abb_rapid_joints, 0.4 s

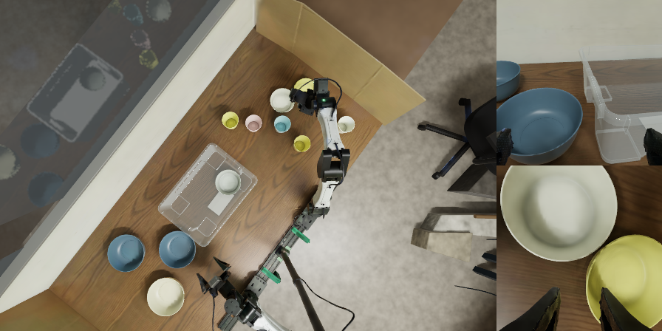R joints -50 124 102 -48 -16 -69, 355 -605 110, 43 -6 -90, 30 -93 21, 29. L joints -5 -1 1 -7 5 0, 241 222 180, 98 -14 -12, -14 -99 1, 93. Camera 307 -146 1443, 5 -6 -100, -79 -61 0
T_ROB_R: MoveAbsJ [-49.8,123.6,101.8,-48.0,-16.5,-68.8], vmax, fine, tool0;
T_ROB_R: g_MoveTo 29.0;
T_ROB_L: MoveAbsJ [-4.8,-0.6,0.5,-7.1,4.9,-0.2], vmax, fine, tool0;
T_ROB_L: g_MoveTo 93.2;

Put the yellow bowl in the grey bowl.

T_ROB_R: MoveAbsJ [-51.1,125.9,101.8,-46.8,-19.3,-71.2], vmax, fine, tool0;
T_ROB_R: g_MoveTo 29.5;
